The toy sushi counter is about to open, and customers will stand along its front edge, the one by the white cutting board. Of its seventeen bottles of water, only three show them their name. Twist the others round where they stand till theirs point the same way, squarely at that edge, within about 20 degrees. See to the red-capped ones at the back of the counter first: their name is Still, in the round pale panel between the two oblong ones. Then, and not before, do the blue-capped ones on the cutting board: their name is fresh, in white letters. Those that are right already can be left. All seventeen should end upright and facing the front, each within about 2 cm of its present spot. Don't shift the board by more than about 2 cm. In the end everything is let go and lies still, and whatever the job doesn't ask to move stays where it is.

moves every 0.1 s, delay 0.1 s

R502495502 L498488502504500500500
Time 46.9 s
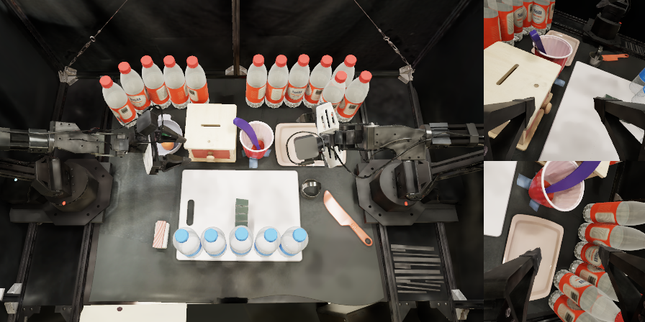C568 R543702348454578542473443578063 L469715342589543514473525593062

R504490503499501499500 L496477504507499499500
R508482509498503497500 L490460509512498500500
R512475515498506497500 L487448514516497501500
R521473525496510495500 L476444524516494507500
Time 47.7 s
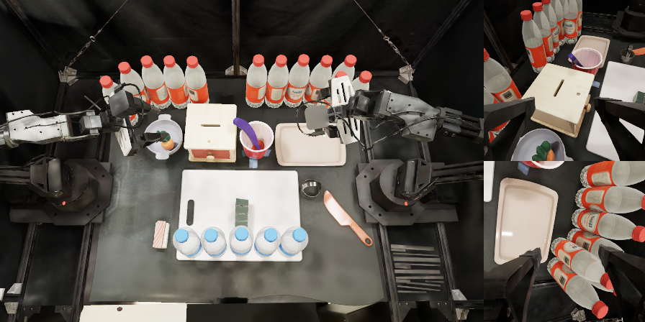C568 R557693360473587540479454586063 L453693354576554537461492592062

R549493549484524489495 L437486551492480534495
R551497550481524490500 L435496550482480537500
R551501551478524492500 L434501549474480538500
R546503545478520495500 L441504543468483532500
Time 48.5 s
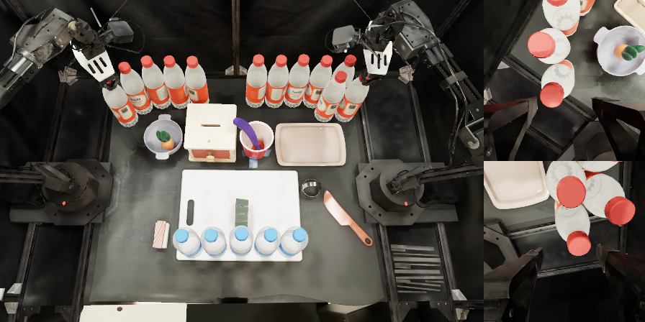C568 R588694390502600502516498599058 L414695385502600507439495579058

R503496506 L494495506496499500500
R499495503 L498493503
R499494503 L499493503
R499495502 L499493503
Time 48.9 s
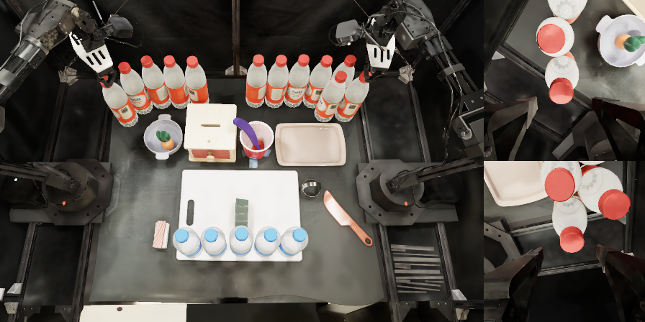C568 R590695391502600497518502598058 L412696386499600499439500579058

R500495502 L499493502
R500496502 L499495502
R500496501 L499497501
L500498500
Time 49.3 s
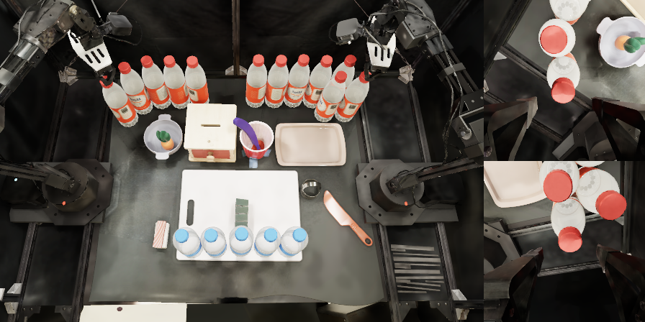C568 R590694392501600498518501598058 L412695387500600500438500579058

L500498500
hold
hold
hold
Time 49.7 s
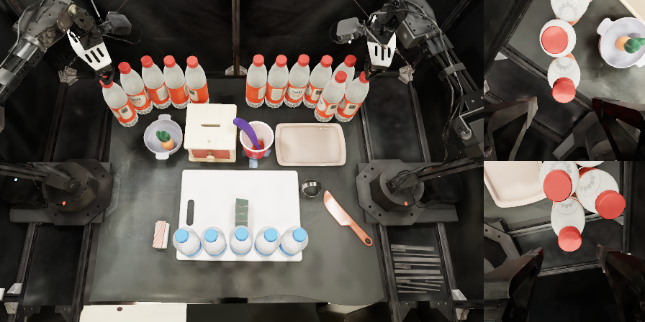C568 R590693392501600498518501598058 L412694387500600500438500579058

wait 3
R502509500 L501509500
R504518499 L502517500
R505525497 L501524498
R505527496 L501526497
R503521496500500499487 L500521497498500501487
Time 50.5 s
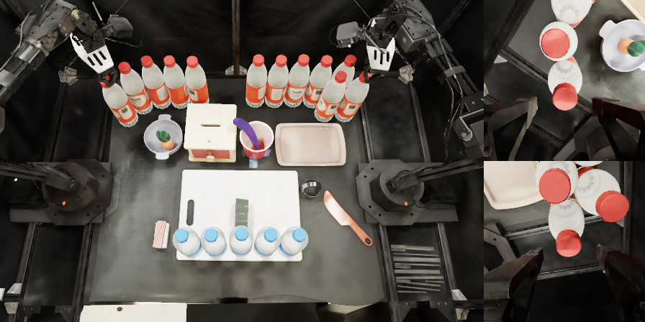C568 R590698392500600500518500598058 L412698388501600502438499579058

R502516497500500499487 L500516497498500501487
R502510497499500499482 L500512497498500501482
R501508497499500499489 L500510497498500501488
R501506497499500499481 L500508497498500501480
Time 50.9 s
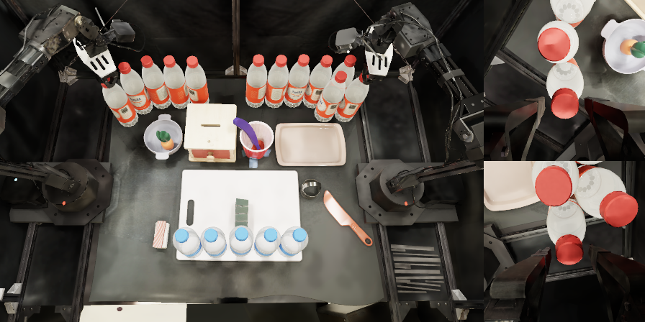C568 R591701392501600501518499598038 L412702388501600502438499579039

R501506497499500500486 L500507497498500501485
R500501498499495500492 L501503498498496501492
R499497499498489499493 L501499500498493501492
R499496500499475499493 L501497500498486501492
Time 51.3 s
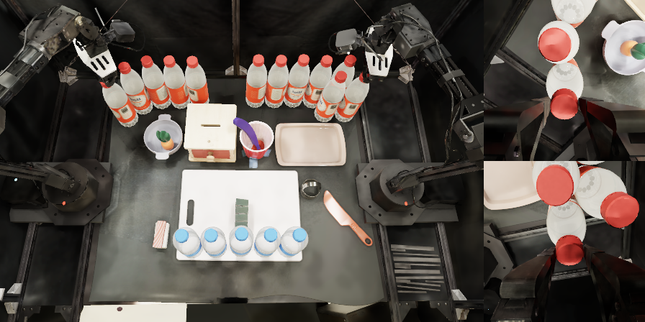C568 R591702392501600501514499599030 L413702388501600502436499577030

R499495500499464499490 L501497500499480501490
R498495500500452500490 L500497501499473500490
R498496500501444500490 L500497502500469500490
R498496500501440500490 L500497502500466500490
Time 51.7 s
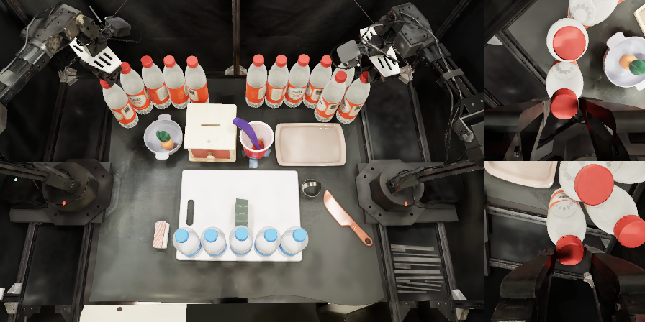C568 R592702392501600499464501593030 L413702387500600500417500556029

R499496500501439500490 L499497502501465500490
R500496499501439500490 L498498503501465500490
R501497499501440500490 L498497503501466500490
R501499498501447500490 L498498503501469500490
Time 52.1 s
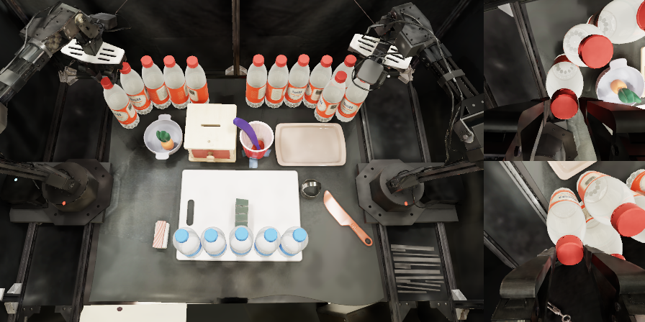C568 R591701392500600501408500538030 L412702387500600500401500515029

R502501498500454500490 L499499502501473500490
R503504499500468500490 L499502502501481500490
R503506499500479499490 L498505501501487500490
R502506499500490499490 L497506501500493500490
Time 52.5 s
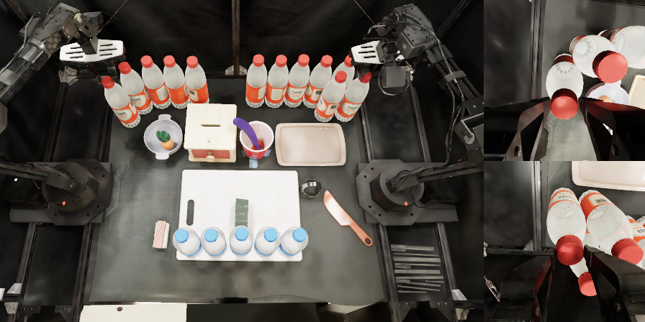C568 R591701392499600501401499485030 L412702388500600500401500484029

R502506498500496500490 L498508500
R502506498500499499514 L498508500499499501514
R501506499499499499512 L498507499499499501511
R502494498499500499519 L498496499499499501519
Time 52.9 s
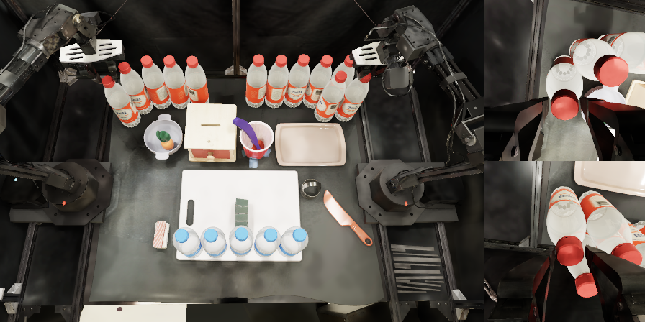C568 R592702393498600503402499480037 L412702389501600502402501481036

R502483498498500499511 L498483499499500501512
R496476499499509499507 L505476504499501501507
R492475500500519500500 L512474509500502501500
R483485500500534500500 L524484515500505501500
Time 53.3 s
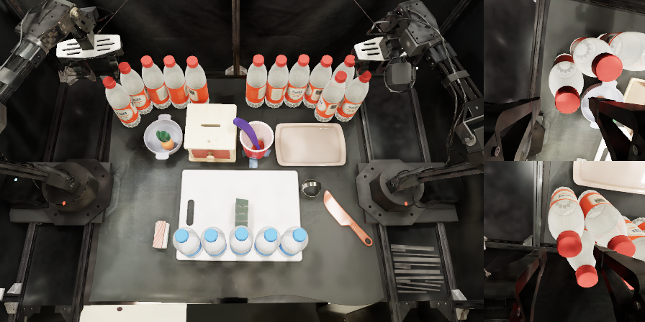C568 R591696392499600502401499487052 L413697389500600500402500481050

R477494500499545500500 L533493520500507501500
R473499500499549500500 L537498523500508500500
R473500500499550500500 L538499523500508500500
R473500501500551500500 L538499523500508500500
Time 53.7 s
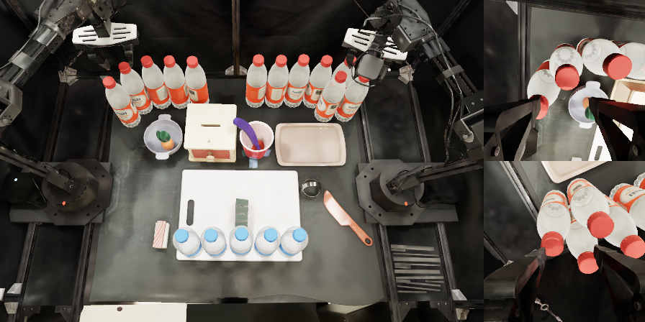C568 R584693392500600501410499543052 L424694396500600500401500488050

R474501501500550500500 L538499523500509501500
R478503500500540500500 L532502519501508500500
R482507500500531500500 L525505514501506500500
R489505501500517500500 L514503508501503500500
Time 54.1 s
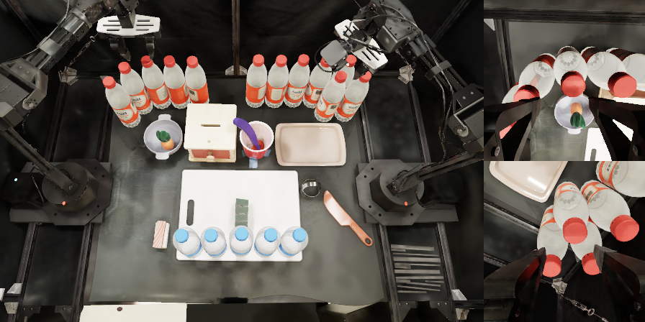C568 R576694391501600501450500586052 L436696403500600499400500496050

R494502501500506500500 L507500504
R497500501 L503498502
R498500501 L502497501
R498500501 L502498501
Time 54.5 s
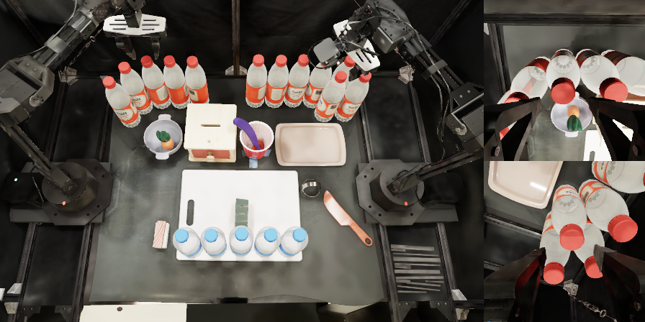C568 R575695391501600500458500591052 L438697404500600499400500498050

R498500501 L501498500
R498500501
hold
hold
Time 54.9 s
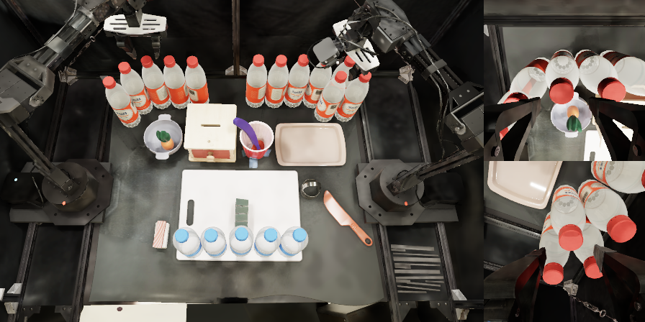C568 R575695391501600500458500591052 L438696404500600500400500498050

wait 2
R500507500 L499506500
R500514501 L497513500
R501520499 L497519499
R503523498 L496521498
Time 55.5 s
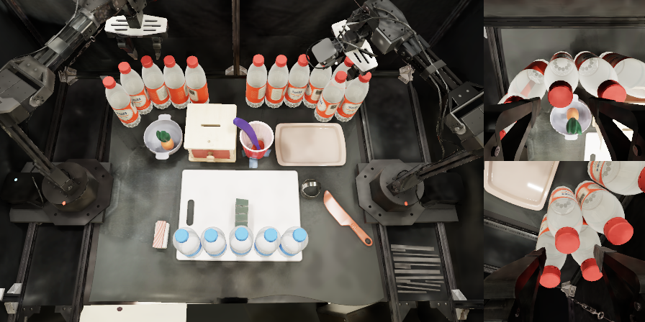C568 R574697392500600502458498591052 L439698405500600501400500499050

R503519497498500499493 L496515498499500500494
R502514497498500499493 L496510497500500500494
R503510497498500499485 L496506497500499500485
R503508496498500499489 L496504498500499500488
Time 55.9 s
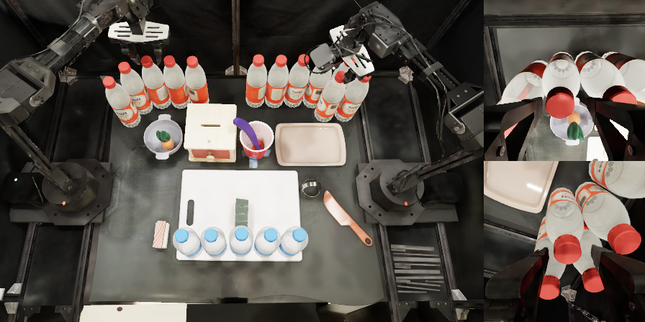C568 R574701393500600502458498591043 L439703405500600501400500500043

R503507497498500499481 L496502498499499500481
R503506497498500499486 L497501498499499500486
R501501498499496499492 L498497499499505500491
R500496499499492499492 L499492501500512500491
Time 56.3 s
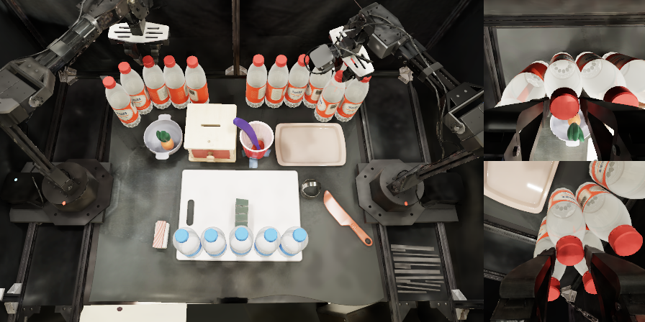C568 R574702392500600502458498591030 L439704405500600501400500501031

R501496500499483499492 L499492501500526500491
R501495499499476499490 L501492502500537500490
R501495499500468500490 L503493502501551499490
R501495500500462500490 L503495502501559499490
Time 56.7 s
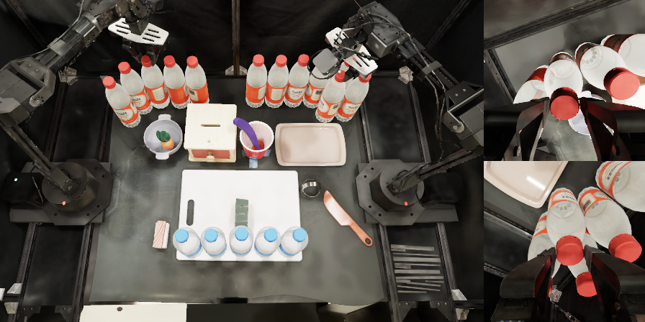C568 R574702392501600500438501579030 L438702404500600499407500538030

R501496500501460500490 L503496501501564499490
R501496499501460500490 L503496500501564499490
R502496499501460500490 L503496499501564499490
R503496498500459500490 L503496499501564499490
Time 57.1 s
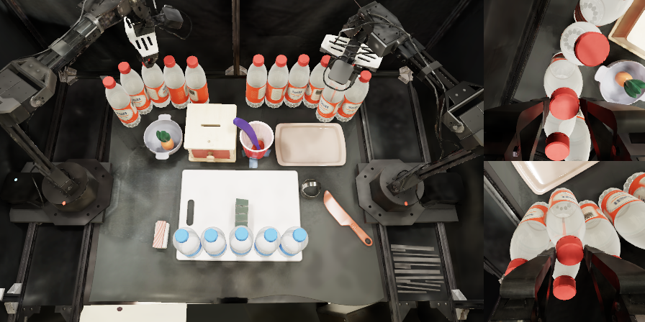C568 R574702393501600500408501538030 L438702404499600499466501594030

R504496498500459500490 L502496498500564499490
R504496499501460501490 L501496496500564499490
R504497499501465501490 L500497495500557499490
R505498498501470500490 L500497494500550498490
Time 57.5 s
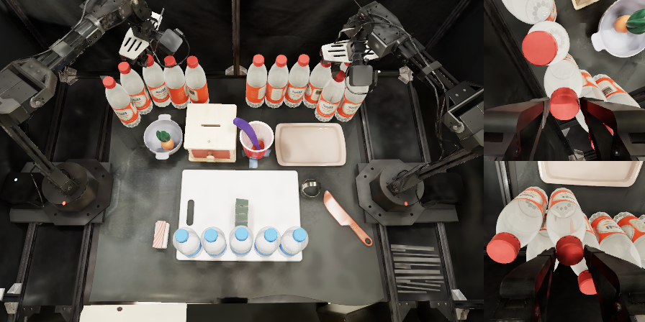C568 R574701393500600500401500487030 L438703404498600499546502589030

R505501498501478500490 L500499496501535498490
R505505498500485500490 L500501496501523498490
R505505498500493500490 L500502497501511498490
R505506498 L501502497500504499490
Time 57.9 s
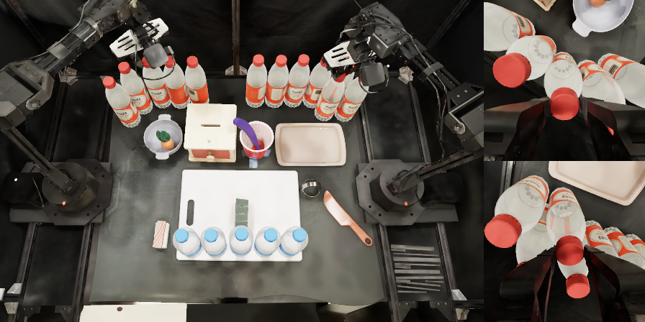C568 R574702393499600501408500461030 L438704403499600500579501561030

R505506498500499500514 L501502497500501499514
R504506498499499500512 L501501497499500499511
R504494498499499499519 L501490497499500499518
R505482497499500499511 L500479496499500499511
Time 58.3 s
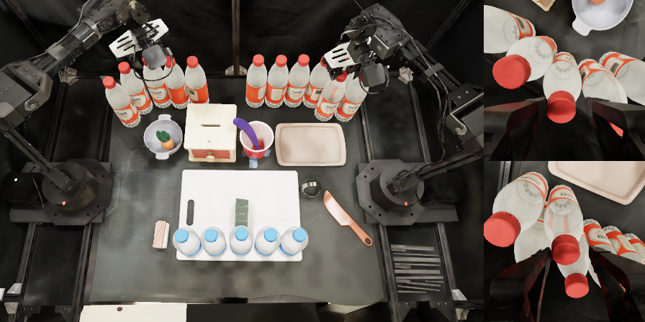C568 R573702393498600502408499460043 L438703403499600500580500560042

R490476502499500499506 L505473498500501499507
R475475506 L509472499
R450485510 L516482499500503499500
R432494513 L520493500499504500500
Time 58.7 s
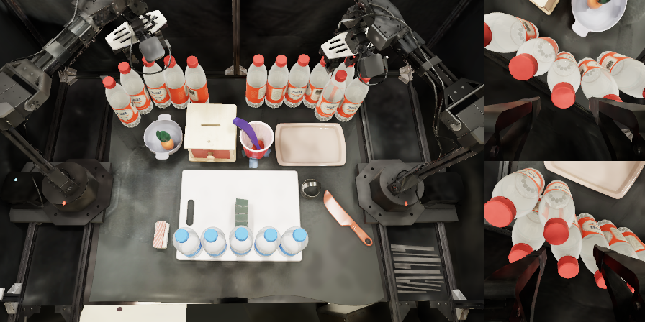C568 R568694395499600502408499461051 L439695403500600501581500559051

R422499515 L523500501499504500500
R420500516 L523502500499504500500
R422500516 L523502501499504500500
R422499516 L523501501499504500500
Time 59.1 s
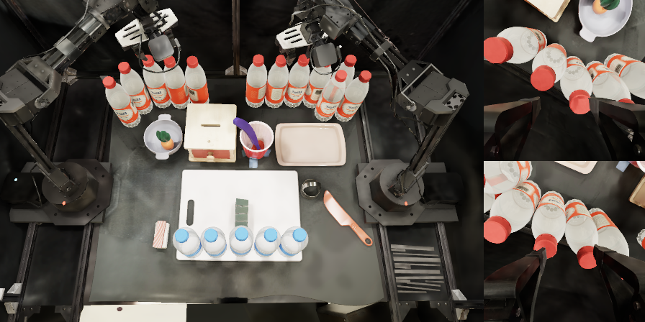C568 R540694401499600501408500460051 L446694403500600501584500554051

R437501513502499503500 L520504500499503500500
R452504510505500506500 L516508499499503500500
R475500506505500505500 L509507499
R490497503503500503500 L505504500
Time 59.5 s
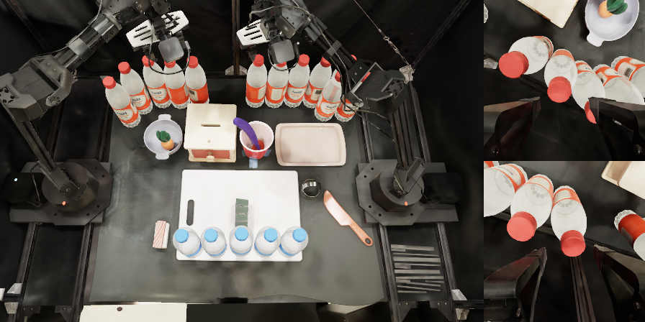C568 R518696405496600503409498459051 L452695403499600501586500551051

R500493501 L503502500
R502494501 L502501500
R503494501 L502501500
R503494501 L502502500
R503494500 L502500499
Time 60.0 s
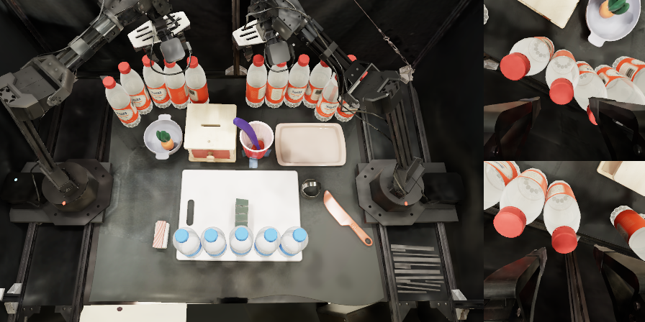C568 R516697406495600505409497459051 L453696404499600500586501551051

R502494500
R502495501
R502495501
R502496500
